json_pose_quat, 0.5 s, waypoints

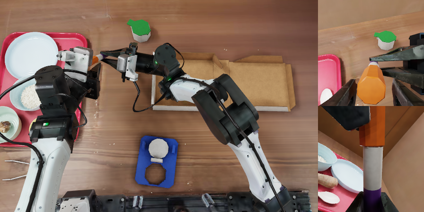R 424 198 164, 17 98 10, 77 -20 61, 15. L 370 221 218, 84 -24 -49, -28 -96 1, 36. Camera 45 44 905, 29 0 -96, -2 -100 -1
{"right": {"position": [0.424, 0.198, 0.164], "rotation": [0.268, -0.345, -0.574, -0.692], "gripper": 0.015}, "left": {"position": [0.370, 0.221, 0.218], "rotation": [0.073, 0.854, -0.119, 0.502], "gripper": 0.036}}

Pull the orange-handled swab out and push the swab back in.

{"right": {"rotation": [0.267, -0.345, -0.573, -0.694], "gripper": 0.000}, "left": {"position": [0.378, 0.220, 0.231], "rotation": [0.072, 0.847, -0.120, 0.513], "gripper": 0.000}}
